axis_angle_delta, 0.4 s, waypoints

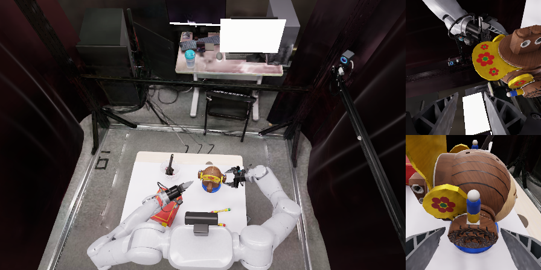R 445 -128 163, 13 82 -56, 99 -16 -1, 68. L 366 77 290, 57 -82 -3, 17 16 -97, 32. Camera -105 -16 1518, 54 3 -84, 4 -100 -1

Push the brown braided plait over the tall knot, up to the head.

right position: 0.0 0.0 0.0; rotation: 0.41 0.71 -0.57 0.1; gripper: 6.8
left position: -1.9 3.5 -2.9; rotation: -0.03 0.74 0.67 25.3; gripper: 3.2
